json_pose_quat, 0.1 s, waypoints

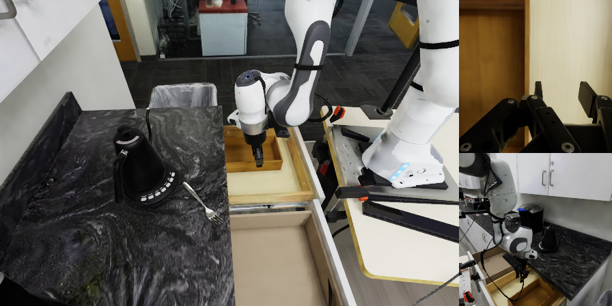R 391 -64 171, -17 -2 -99, -14 99 0, 43. Camera 451 528 847, 5 -67 -74, -100 -8 0
{"arm": {"position": [0.391, -0.064, 0.171], "rotation": [0.086, 0.073, -0.994, 0.005], "gripper": 0.043}}

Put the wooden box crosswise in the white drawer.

{"arm": {"position": [0.413, -0.095, 0.164], "rotation": [0.087, 0.081, -0.993, 0.011]}}
